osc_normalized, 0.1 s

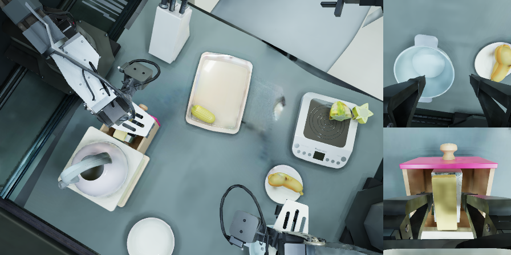R 97 -223 94, -1 -2 -100, -2 100 -2, 36. L 151 198 112, -1 0 -100, -98 -19 1, 61. Camera 135 -18 766, -16 -9 -98, -48 87 -1

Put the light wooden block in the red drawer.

[0.000, 0.001, -0.014, 0.000, 0.000, 0.000, 0.07, 0.000, 0.000, 0.000, 0.000, 0.000, 0.000, -0.99]
